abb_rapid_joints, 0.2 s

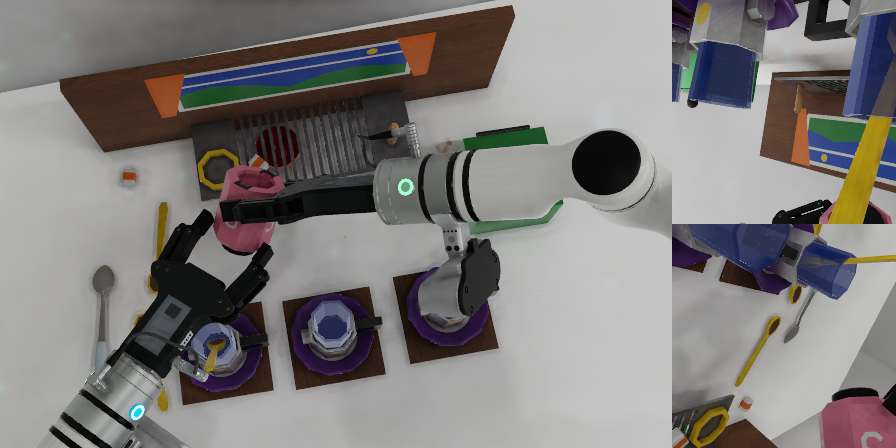R joints 54 95 39 59 -39 29 -209, 428 86 193, 24 84 -49, -43 54 72, 52. L joints 7 -115 -84 -71 -125 53 109, 395 113 185, 74 -67 -8, 65 74 -17, 62. Camera 174 51 929, 29 -5 -96, -16 -99 0
T_ROB_R: MoveAbsJ [53.9,95.4,38.8,59.5,-38.9,28.8,-209.0], vmax, fine, tool0;
T_ROB_R: g_MoveTo 52.0;
T_ROB_L: MoveAbsJ [7.0,-115.0,-84.2,-70.6,-124.8,53.0,108.6], vmax, fine, tool0;
T_ROB_L: g_MoveTo 61.5;

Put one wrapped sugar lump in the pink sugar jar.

T_ROB_R: MoveAbsJ [54.3,97.1,38.5,59.1,-43.3,26.1,-216.3], vmax, fine, tool0;
T_ROB_R: g_MoveTo 10.6;
T_ROB_L: MoveAbsJ [7.4,-108.0,-84.1,-71.0,-125.5,56.8,111.1], vmax, fine, tool0;
T_ROB_L: g_MoveTo 62.0;
